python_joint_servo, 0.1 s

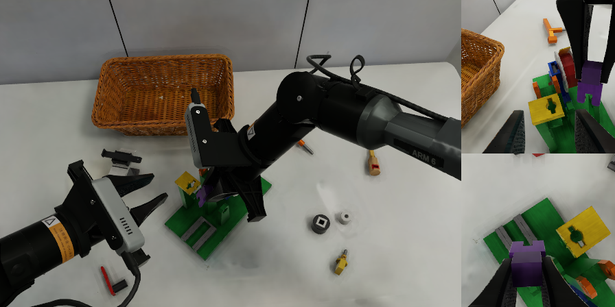R joints 38 100 -72 38 55 -87, 249 23 165, -9 56 -83, 97 22 5, 15. L joints -16 62 -18 74 -31 -44, 236 110 206, 59 -70 -41, -81 -55 -21, 30. Camera -1 15 684, 52 -4 -85, -9 -100 0
right.servo_j([0.662, 1.746, -1.248, 0.657, 0.954, -1.527])
right.gripper.move(0.015)
left.servo_j([-0.285, 1.074, -0.312, 1.283, -0.549, -0.768])
left.gripper.move(0.030)

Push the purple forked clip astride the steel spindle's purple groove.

right.servo_j([0.663, 1.722, -1.232, 0.573, 0.951, -1.349])
right.gripper.move(0.000)
left.servo_j([-0.365, 0.959, -0.339, 1.274, -0.364, -0.950])
